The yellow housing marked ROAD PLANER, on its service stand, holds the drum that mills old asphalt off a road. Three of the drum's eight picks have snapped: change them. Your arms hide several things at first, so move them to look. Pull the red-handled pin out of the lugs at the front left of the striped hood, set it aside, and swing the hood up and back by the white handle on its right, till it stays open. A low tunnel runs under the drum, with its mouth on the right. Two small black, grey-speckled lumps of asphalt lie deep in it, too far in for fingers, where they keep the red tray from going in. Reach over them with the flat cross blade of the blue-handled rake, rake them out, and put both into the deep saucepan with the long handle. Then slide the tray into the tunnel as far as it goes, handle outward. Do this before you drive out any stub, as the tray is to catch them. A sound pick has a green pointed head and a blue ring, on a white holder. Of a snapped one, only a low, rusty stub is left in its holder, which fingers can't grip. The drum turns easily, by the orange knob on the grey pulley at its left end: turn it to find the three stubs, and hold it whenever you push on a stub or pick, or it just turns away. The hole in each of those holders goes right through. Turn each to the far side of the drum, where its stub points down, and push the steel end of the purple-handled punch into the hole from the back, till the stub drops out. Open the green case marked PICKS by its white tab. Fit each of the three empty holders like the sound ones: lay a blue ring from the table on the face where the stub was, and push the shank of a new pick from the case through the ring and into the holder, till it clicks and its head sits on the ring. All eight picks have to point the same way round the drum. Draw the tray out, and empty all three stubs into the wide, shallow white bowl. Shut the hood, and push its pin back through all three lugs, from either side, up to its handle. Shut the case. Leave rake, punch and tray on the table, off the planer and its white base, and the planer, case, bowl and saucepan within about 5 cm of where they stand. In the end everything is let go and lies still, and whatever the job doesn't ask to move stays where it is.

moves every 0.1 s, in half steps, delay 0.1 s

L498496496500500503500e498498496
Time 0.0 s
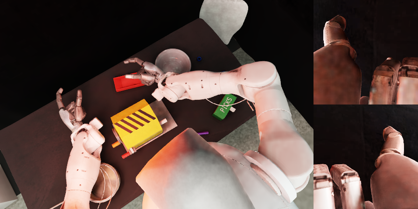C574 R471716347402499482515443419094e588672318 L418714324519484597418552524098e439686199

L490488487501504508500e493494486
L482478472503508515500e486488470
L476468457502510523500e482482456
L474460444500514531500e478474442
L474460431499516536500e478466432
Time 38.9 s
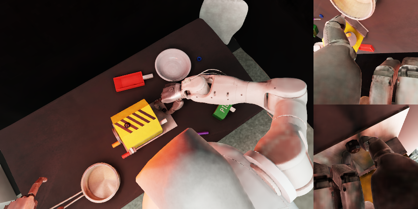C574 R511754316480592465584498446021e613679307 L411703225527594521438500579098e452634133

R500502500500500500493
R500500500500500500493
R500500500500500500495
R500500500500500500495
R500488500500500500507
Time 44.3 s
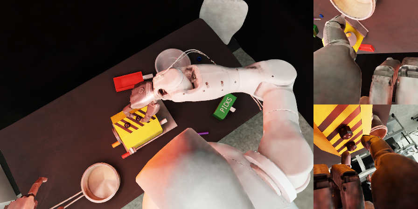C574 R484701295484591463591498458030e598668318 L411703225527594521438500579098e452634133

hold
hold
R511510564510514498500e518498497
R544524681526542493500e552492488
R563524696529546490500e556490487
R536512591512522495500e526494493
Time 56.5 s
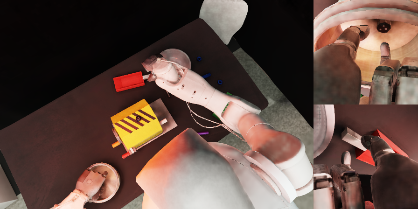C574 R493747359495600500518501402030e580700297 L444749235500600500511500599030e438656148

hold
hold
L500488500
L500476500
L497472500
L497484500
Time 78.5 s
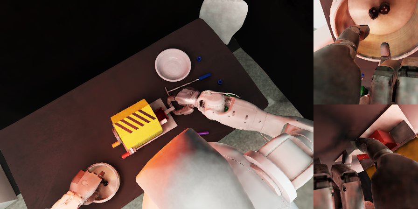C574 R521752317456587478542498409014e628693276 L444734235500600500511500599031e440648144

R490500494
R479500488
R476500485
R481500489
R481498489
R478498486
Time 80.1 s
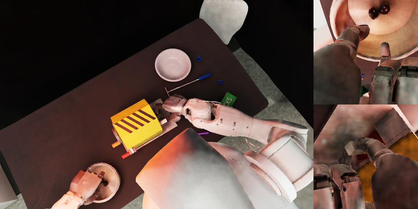C574 R506752308456587478542498409014e620700275 L444734235500600500511500599031e440648144

R490498494
R490500494
R493500496500500500516
R498500499500500500516
R498500499500500500511
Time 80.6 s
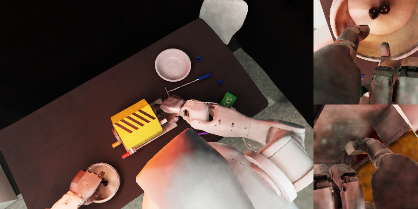C574 R504752307456587478541498409025e618701276 L444734235500600500511500599031e440648144

hold
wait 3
R504496501
R509494505
R510496506
R509496505
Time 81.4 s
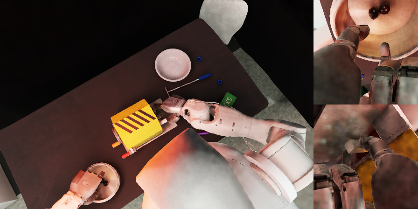C574 R505751308456587478541498409025e620700276 L444734235500600500511500599031e440648144

R510492506
R515488507
R515484507500498500506
R515484507500498500506
R507492504
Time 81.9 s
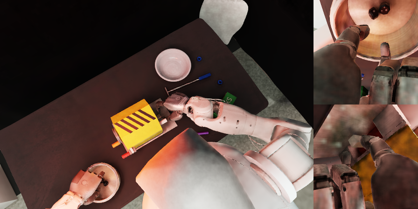C574 R509748310456587478542499409030e622698277 L444734235500600500511500599031e440648144

hold
hold
hold
L515486523508498496500e499504502
L538456563525496489500e496508505
L541450566527496486500e496508505
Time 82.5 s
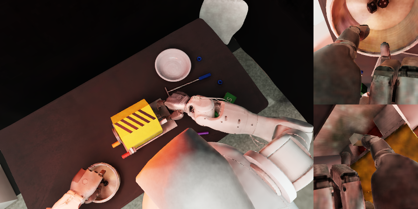C574 R509748310456587478542498409030e623697277 L448730241504600509509491599031e440649144

L520476530511498493500e497504503
L503496505
hold
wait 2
L514500512506494492500e499504502
L546498536516480472500e496514507
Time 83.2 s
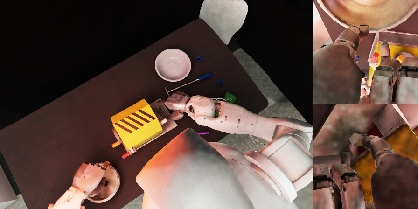C574 R509748310456587478542498409030e623697277 L452727246509598516505484598031e439651145

L572496558524460450500e491526514
L571496562524444437500e493536515
L553504549514436433500e496538515
L531514529504440443500e499534510
L514516512498460465500e502522504
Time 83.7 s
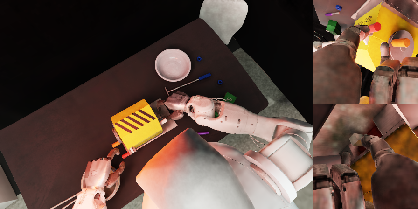C574 R509748310456587478542498409030e623697277 L466727259541579545446481582031e438657148

L506508502497486487500e502510501
hold
hold
hold
hold
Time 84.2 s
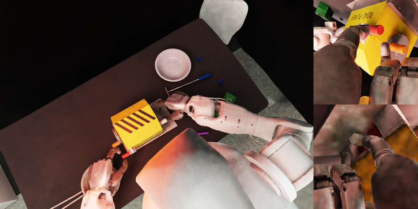C574 R509748310456587478542498409030e623697277 L467728260543577547440485578031e438660149

L505506504
L511514509
L512514510
L512512507
L510512506
L510510506
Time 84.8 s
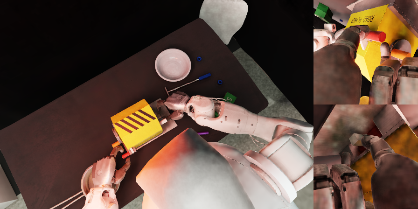C574 R509748310456587478542498409030e623697277 L470732262543577547440485578031e438664150

L507506504501500498468
L502502501500500500468
L500500500500500500490
L500500500500500500490
L500500500500500500490
L491500495
L482500490
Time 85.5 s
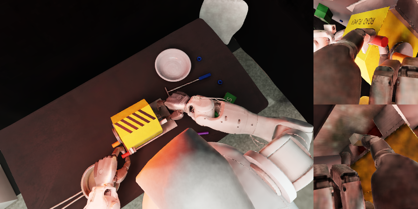C574 R509748310456587478542498409030e623697277 L470732262543577547440485578012e438665151

L484500491
L486500491
L486500491
L485500493
L488500493
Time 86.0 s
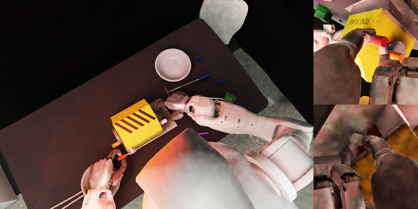C574 R509748310456587478542498409030e623697277 L466732260543577547440485578012e438662149

L490498494
L491498495
L491498495
L491498495
L493498496
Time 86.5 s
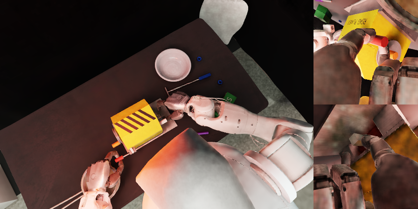C574 R509748310456587478542498409030e623697277 L464732258543577547440486579012e438660148

L494498498
L494498498
L487492494
L482486490
L487490494
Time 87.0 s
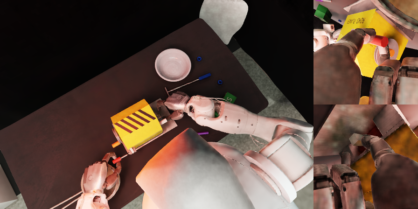C574 R509748310456587478542498409030e623697277 L461731256543577547440486578012e438658148

L496498499
hold
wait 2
L468500504494496500490e499498502
L396496512482488503490e497492503
L349480515476482503490e496488502
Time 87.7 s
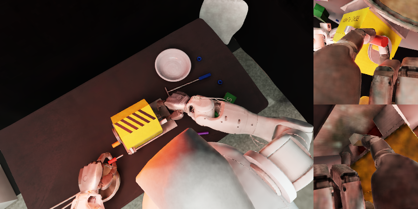C574 R509748310456587478542498409030e623697277 L450731257540581543436491577012e438656147

L382472510485486503490e497490503
L452484504494494500490e499496502
L493496502
hold
hold
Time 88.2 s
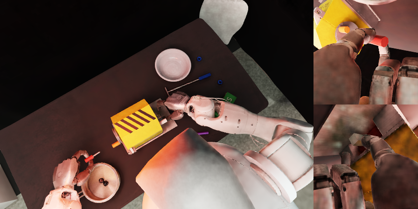C574 R509748310456587478542498409030e623697277 L435727259537584540432495573012e437657149

hold
L495506503e499506504
L484524516497500500490e493526518
L474546531492502501490e489548535
L470560542488504498490e486562551
L472566549487504497490e486566564
L481566554486504498490e491562570
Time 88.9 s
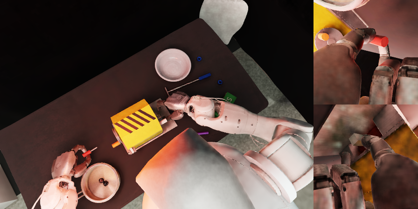C574 R509748310456587478542498409030e623697277 L428740267538587532433503574012e435667158

L488558552487506497490e493554570
L495544543488506495490e497540560
L500526528493502499490e500522537
L501508511e500508513
hold
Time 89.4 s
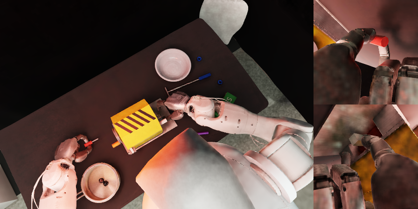C574 R509748310456587478542498409030e623697277 L426750276540589523435510575012e434677170

hold
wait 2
L498512499
L498520499
L503514500
L500514500
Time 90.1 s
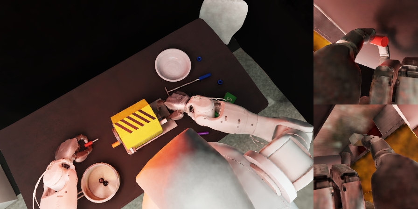C574 R509748310456587478542498409030e623697277 L426753276540589523435510575012e434678171

L500516500
L502516501
L500510500500502500520
L501502498500502500520
L502500501501500498515
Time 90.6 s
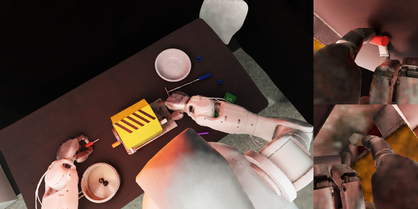C574 R509748310456587478542498409030e623697277 L426756275540589523435510575026e435679172

hold
hold
hold
hold
L500490500
